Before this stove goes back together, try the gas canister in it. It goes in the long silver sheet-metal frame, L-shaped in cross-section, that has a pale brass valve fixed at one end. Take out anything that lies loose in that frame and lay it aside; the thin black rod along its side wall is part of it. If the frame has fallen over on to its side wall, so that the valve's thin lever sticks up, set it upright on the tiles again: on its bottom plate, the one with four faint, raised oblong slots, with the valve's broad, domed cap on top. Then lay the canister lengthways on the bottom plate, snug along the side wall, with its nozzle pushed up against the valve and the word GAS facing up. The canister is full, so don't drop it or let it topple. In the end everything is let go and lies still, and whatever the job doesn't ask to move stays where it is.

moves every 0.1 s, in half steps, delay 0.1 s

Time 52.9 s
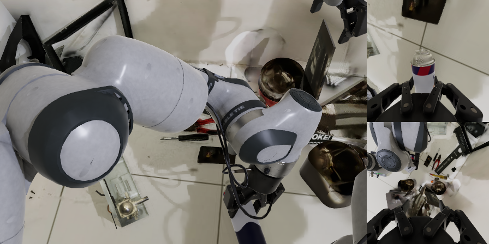C559 R571653390499600500458500591089e635599291 L534741325479593471594528520061e458607310

L499486486509502450490
L501486486509502448490
L503486486511502446490
L505486488511502444490
L509486488511502444490
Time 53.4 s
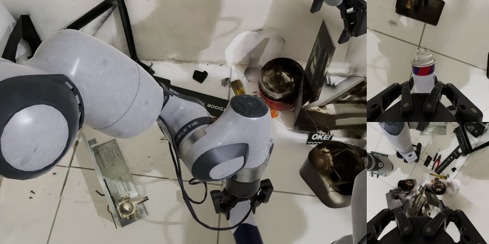C559 R571653390499600500458500591089e635599291 L532742325508597478598497521061e445599308

L513486489511504442490
L517488489509504444490
L522490491509504444490
L528494491507504448490
L537496490507504448490
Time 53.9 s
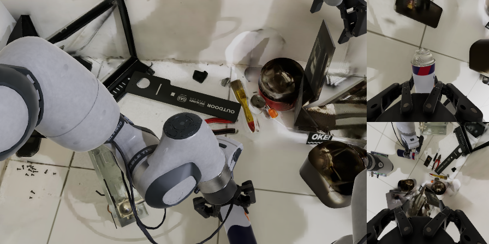C559 R571653390499600500458500591089e635599291 L529741324537592486592465519061e433598310

L539496490502504462490
L540496492499504472490
L540496492497504482490
L540496492497504488490
L540496492495504490490
